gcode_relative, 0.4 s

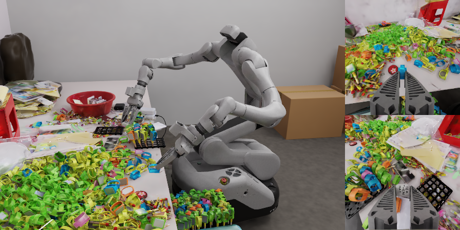R 590 -195 96, 49 35 -80, 58 -82 0, 50. L 581 422 117, 70 -21 -68, -32 -94 -5, 16. Camera 972 1692 839, -32 -88 -34, -94 34 0

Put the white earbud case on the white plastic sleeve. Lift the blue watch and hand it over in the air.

T1 G91 G1 X-55.9 Y-20.4 Z-4.2 A0.0 B0.0 C0.0 S44.7
T2 G91 G1 X-9.3 Y-35.3 Z14.5 A1.4 B-1.2 C-5.1 S10.0
